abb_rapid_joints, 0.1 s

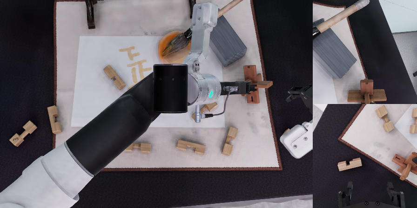R joints 28 67 -35 -108 -15 -7 78, 361 -297 98, 10 18 -98, 79 58 19, 70. L joints -38 2 53 -76 -98 40 41, 432 -183 69, 27 -64 -72, -27 -77 58, 9. Camera 143 -5 860, 31 1 -95, -3 -100 -2
T_ROB_R: MoveAbsJ [27.7,67.4,-35.3,-108.2,-15.4,-7.5,78.3], vmax, fine, tool0;
T_ROB_R: g_MoveTo 70.4;
T_ROB_L: MoveAbsJ [-38.3,1.9,53.2,-76.1,-97.6,39.9,41.0], vmax, fine, tool0;
T_ROB_L: g_MoveTo 9.4;

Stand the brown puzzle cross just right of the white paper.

T_ROB_R: MoveAbsJ [49.6,69.8,-62.1,-110.9,-15.8,-7.1,79.6], vmax, fine, tool0;
T_ROB_L: MoveAbsJ [-38.6,2.1,53.6,-76.2,-97.8,39.7,40.9], vmax, fine, tool0;
T_ROB_L: g_MoveTo 0.0;
